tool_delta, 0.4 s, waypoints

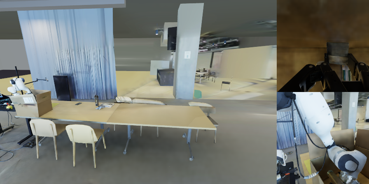R -2250 1070 2413, -58 81 6, 6 -3 100, 37. Camera 1130, 0 27 96, 100 0 0

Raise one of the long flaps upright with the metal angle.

R506494502502499502463
